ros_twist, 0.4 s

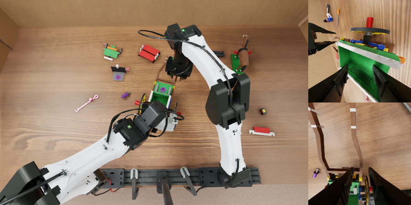R 414 -76 92, -8 2 -100, -28 -96 0, 36. L 256 21 116, 58 -26 -77, -77 15 -62, 56. Camera 59 26 791, 32 0 -95, -2 -100 0

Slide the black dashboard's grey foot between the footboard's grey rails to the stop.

right_twist: {linear: {x: 0.000, y: 0.001, z: 0.000}, angular: {x: 0.00, y: 0.01, z: 0.00}}
right_gripper: {position: 0.036}
left_twist: {linear: {x: 0.000, y: 0.000, z: 0.000}, angular: {x: 0.00, y: 0.00, z: 0.00}}
left_gripper: {position: 0.056}
